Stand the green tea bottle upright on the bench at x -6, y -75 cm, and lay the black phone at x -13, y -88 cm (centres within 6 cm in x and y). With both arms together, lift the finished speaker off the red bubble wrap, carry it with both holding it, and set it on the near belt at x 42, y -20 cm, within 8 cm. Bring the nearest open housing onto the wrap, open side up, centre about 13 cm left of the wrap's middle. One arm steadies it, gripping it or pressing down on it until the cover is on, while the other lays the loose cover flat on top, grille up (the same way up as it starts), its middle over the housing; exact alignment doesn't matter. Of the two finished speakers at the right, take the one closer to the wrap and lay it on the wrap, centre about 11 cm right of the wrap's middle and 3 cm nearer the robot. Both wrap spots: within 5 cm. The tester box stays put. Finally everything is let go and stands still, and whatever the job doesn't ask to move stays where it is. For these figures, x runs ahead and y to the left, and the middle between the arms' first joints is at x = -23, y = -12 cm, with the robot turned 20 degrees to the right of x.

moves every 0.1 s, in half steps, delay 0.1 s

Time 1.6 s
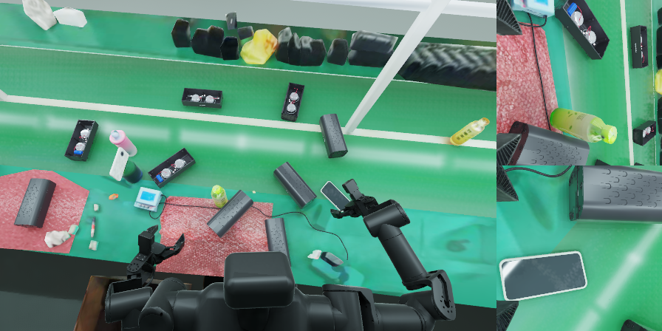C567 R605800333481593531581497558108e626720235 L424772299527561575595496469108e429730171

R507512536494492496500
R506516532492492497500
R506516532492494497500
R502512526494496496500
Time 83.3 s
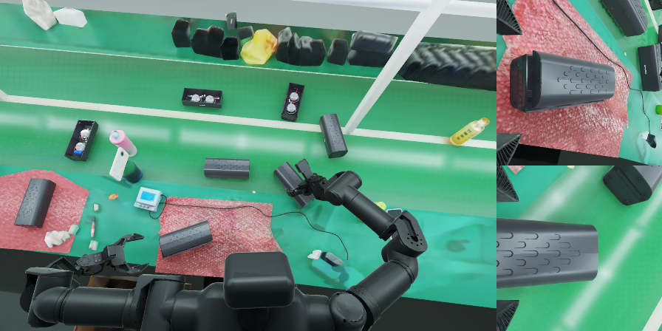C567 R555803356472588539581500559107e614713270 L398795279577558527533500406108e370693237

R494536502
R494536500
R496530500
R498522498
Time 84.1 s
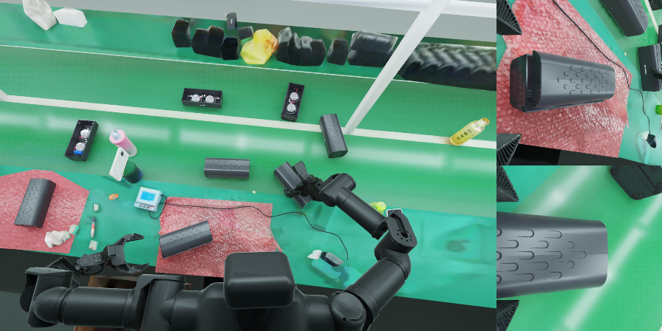C567 R553811358472588539581500559107e611716272 L398795279577558527533500406108e370693237

R498516498
R498514496
R500510496498500500465
R500506496498500500465
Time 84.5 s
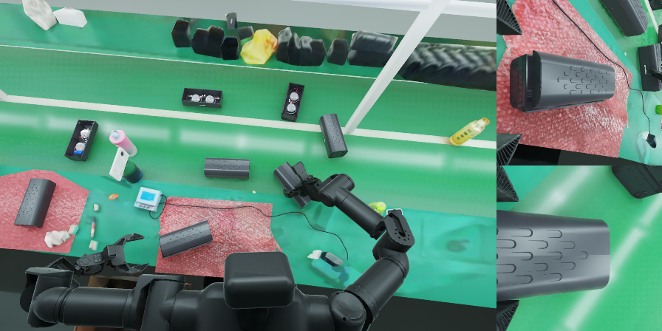C567 R553813359472588539581500559104e610717272 L398795279577558527533500406108e370693237

R500506496500500498470
R502504496500500498481
R502504496500500500481
R502504498500500500481
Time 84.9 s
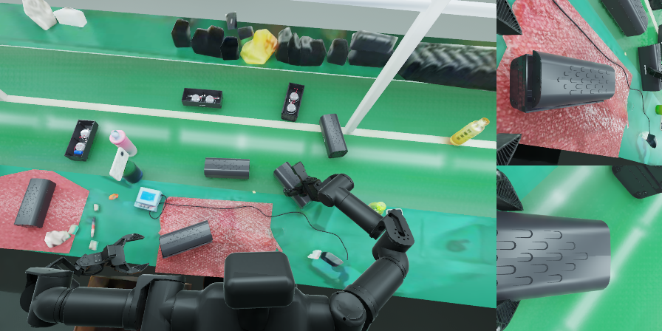C567 R553813359472588539581500559092e610717273 L398795279577558527533500406108e370693237

R502504498
R502504496
R502504496
R502504498
R502504498
R502504496
R502504496
R502504496
R502504498
R502504498
R502504496
R502504496
R502504498
R502504498
R502504496
R502496496
R502488496
R502478496
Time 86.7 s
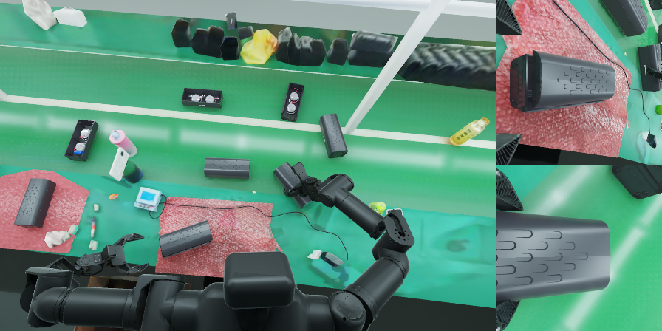C567 R553813358473588538581500559092e610717272 L398795279577558527533500406108e370693237

R500466502
R499456512
R499450514
R499452512
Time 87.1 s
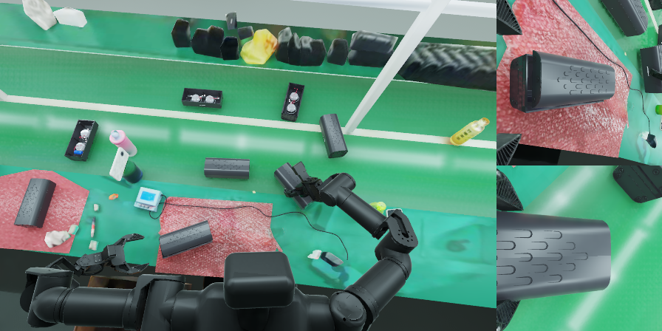C567 R553808357473589537581500559092e612715272 L398795279577558527533500406108e370693237

R499456512
R499468512
R499480512
R499488508
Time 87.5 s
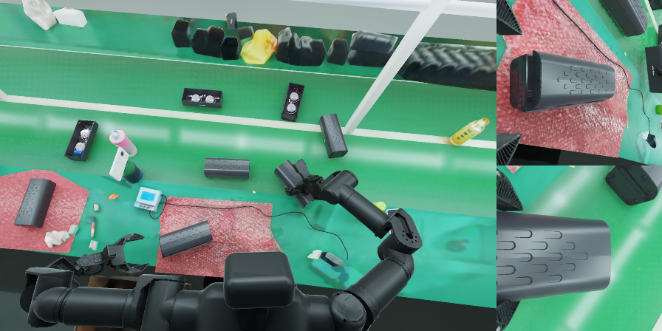C567 R553804357473589537581500559092e613713272 L398795279577558527533500406108e370693237

R499488508
R499488508
R499488508
R499490508
R500494504
R500496502
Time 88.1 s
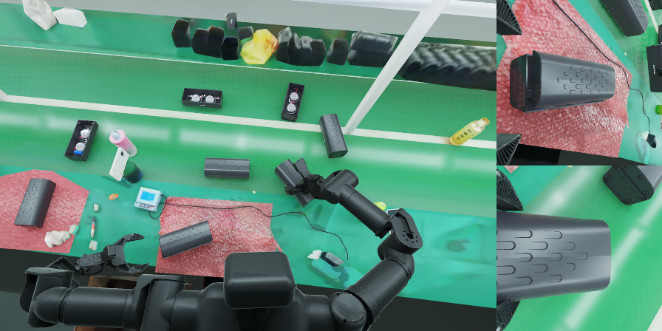C567 R553803358473588538581500559092e613713272 L398795279577558527533500406108e370693237

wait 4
R485500487
R470500474
R455502457
R452504450498500500490
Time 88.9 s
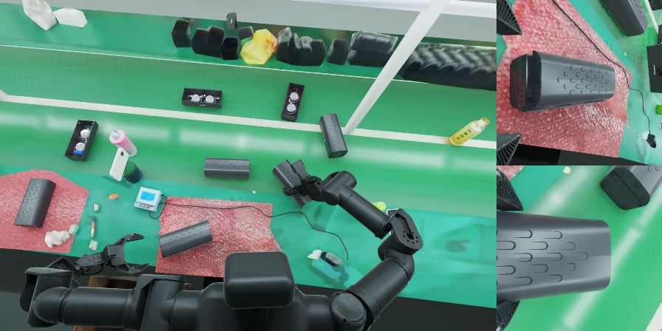C567 R548802354473588539581499558092e613714271 L398795279577558527533500406108e370693237

R448504446
R448506446498500500490
R444504446
R442504446
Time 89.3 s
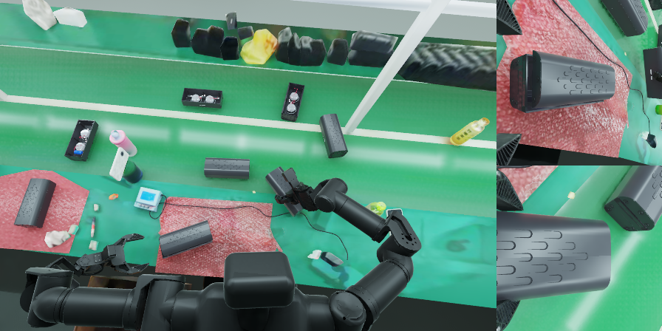C567 R539802345474588539582499557092e612717270 L398795279577558527533500406108e370693237

R442504448498500500490
R442504448
R440502446
R442502446
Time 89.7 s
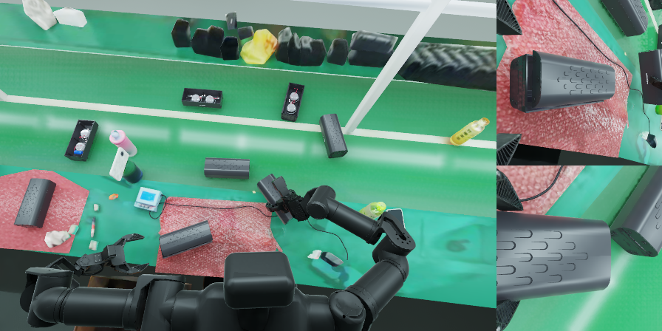C567 R529802336474588539583499556092e610721270 L398795279577558527533500406108e370693237

R442504444498500502490
R441506442
R441506440e481516508
R441506440e477516510
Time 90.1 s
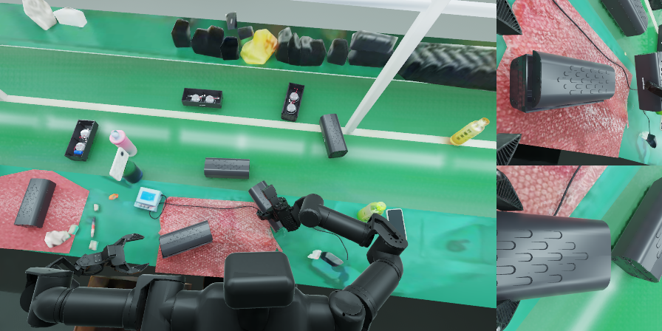C567 R520802328474588540584499555092e607724270 L398795279577558527533500406108e370693237

R444504444498498500490
R442502444
R441504440
R441504440498500500490
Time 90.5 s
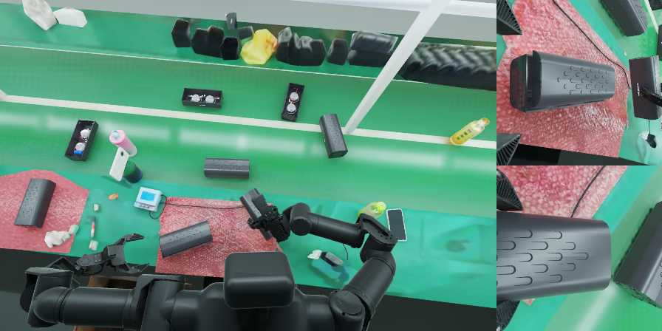C567 R509801317475588540584499555092e602729272 L398795279577558527533500406108e370693237

R441506440
R439504438
R441504438
R441504440
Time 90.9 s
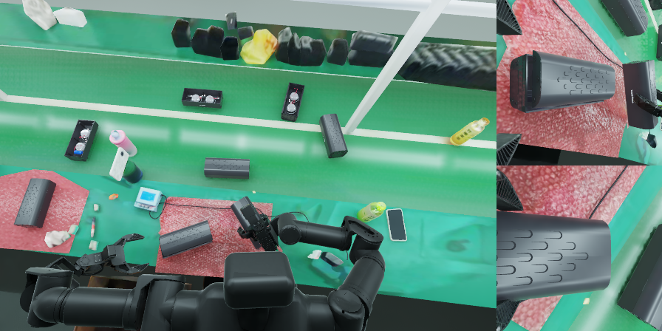C567 R500801309476588540585499553092e595735273 L398795279577558527533500406108e370693237

R441508442498498502490e458522507
R448510448e460518507
R465508463
R478518476
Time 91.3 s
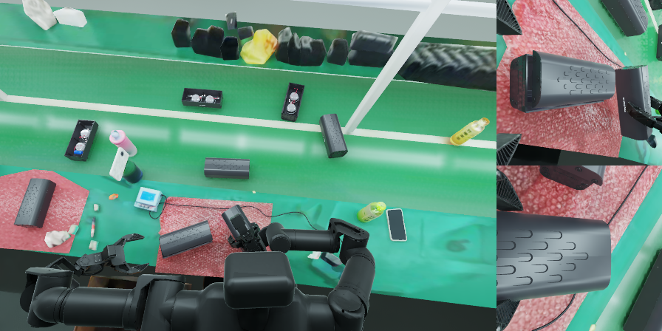C567 R489802299475588540585500553092e588739273 L398795279577558527533500406108e370693237

R487530481
R488532481
R489526483
R489518485
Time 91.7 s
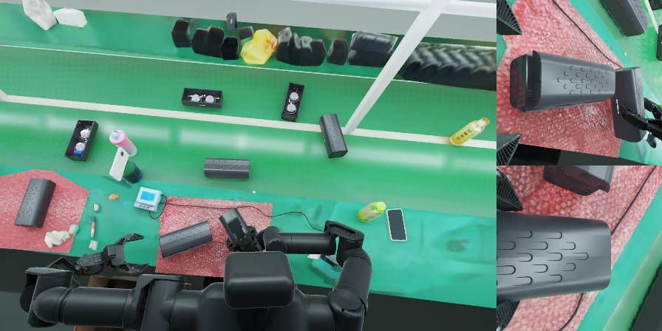C567 R488807298475588540585500553092e586741272 L398795279577558527533500406108e370693237

R493516488
R493516490e494498506
R497516492e496496506
R498514494
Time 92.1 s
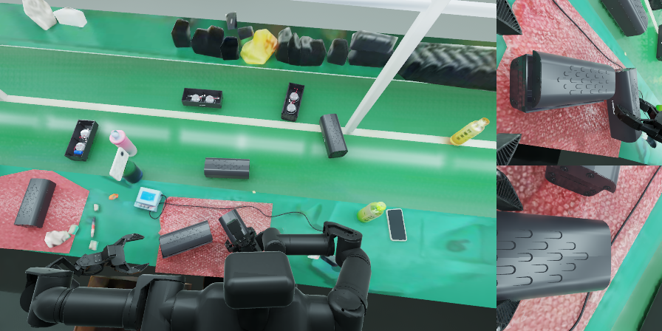C567 R487810297475588540585500553092e585742272 L398795279577558527533500406108e370693237

R496514494
R496510494
R495506490498500500516
R495504492498500500516
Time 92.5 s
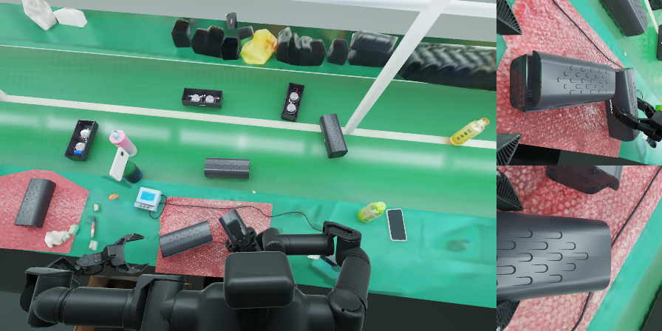C567 R487811297475588540585500553093e585742272 L398795279577558527533500406108e370693237

R495504492500500500514
R499506490500498500507
R499506488
R501506492
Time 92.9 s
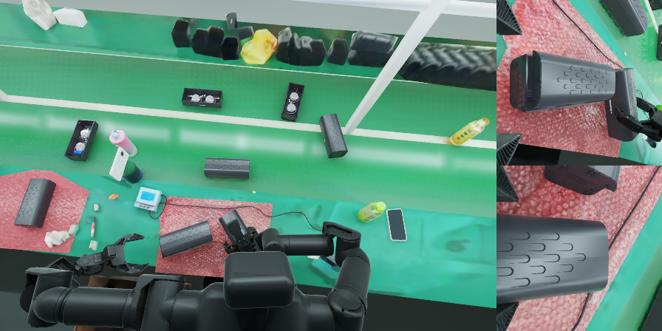C567 R486811297475588540585500553107e585742272 L398795279577558527533500406108e370693237

R502504496
R502502498
hold
hold
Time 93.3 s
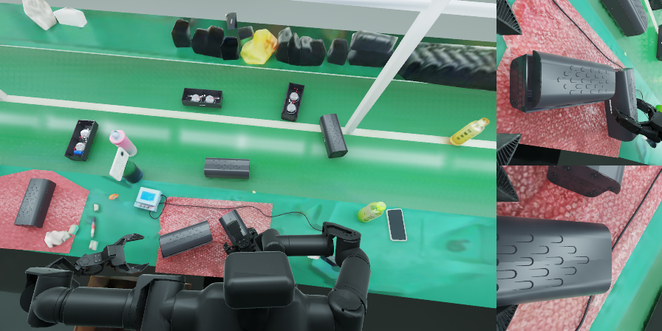C567 R487811296475588540585500553107e585742272 L398795279577558527533500406108e370693237

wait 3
R502482496
R503462492
R504440494
R506430496
R506428496
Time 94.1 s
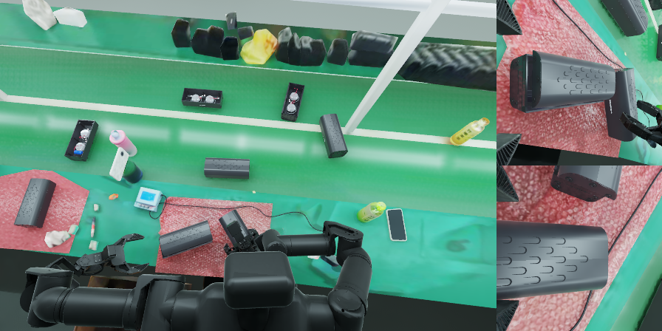C567 R488802294475589539585500553107e586740274 L398795279577558527533500406108e370693237

R506428494e504468532
R504428494e503462538
R506428498
R504444498
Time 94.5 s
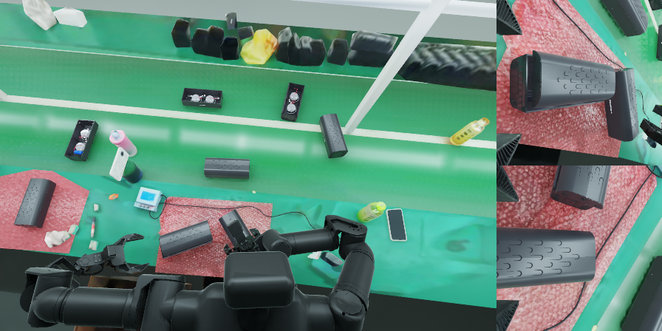C567 R490789291475589539584500554107e587735278 L398795279577558527533500406108e370693237

R502456500
R500476500e498470524
R498488504e498474522
R502496504
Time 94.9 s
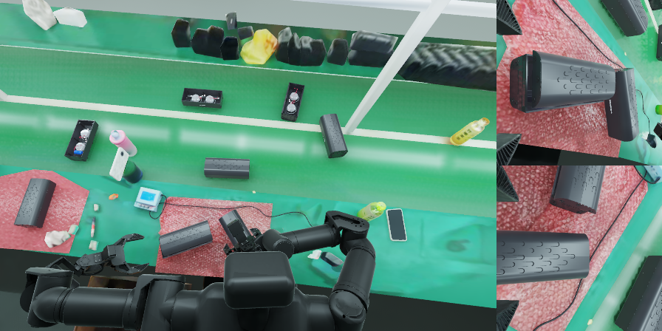C567 R490783291475588540585500553107e587731281 L398795279577558527533500406108e370693237

hold
hold
hold
hold
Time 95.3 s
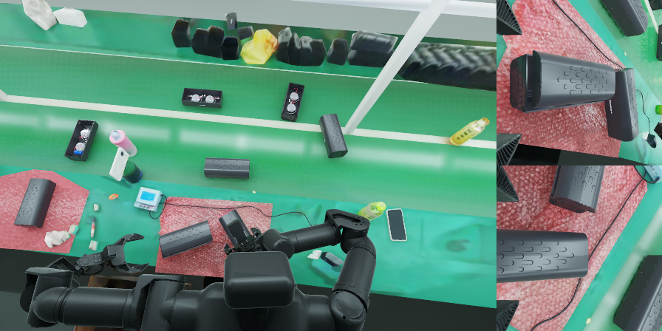C567 R490783291475588540584500554107e587730282 L398795279577558527533500406108e370693237

hold
hold
hold
hold
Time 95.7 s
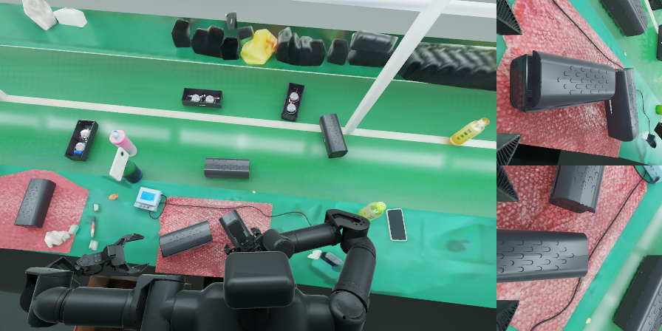C567 R490783291475588540584500554107e587730282 L398795279577558527533500406108e370693237

hold
hold
hold
hold
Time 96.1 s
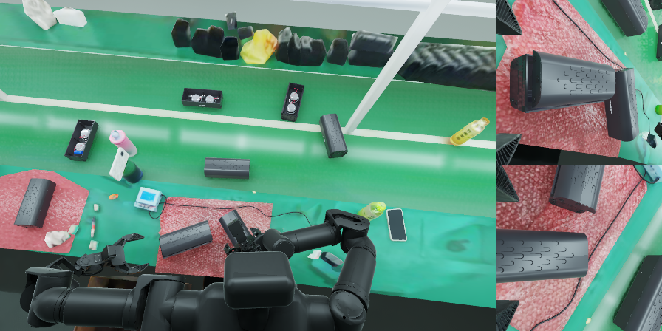C567 R490783291475588540584500554107e587730282 L398795279577558527533500406108e370693237

done
